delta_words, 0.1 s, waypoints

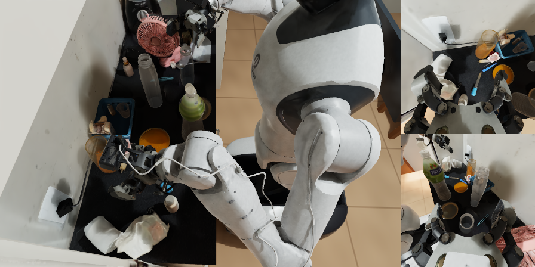R -66 568 687, -51 24 -82, -85 -7 51, 116. L -198 596 229, -82 56 13, 18 3 98, 120. Camera 1216, 0 87 49, 100 0 0

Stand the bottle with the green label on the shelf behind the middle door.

R right 38 down 14 near 126 tipaway 4 ccw 24 tipright 4 open 1
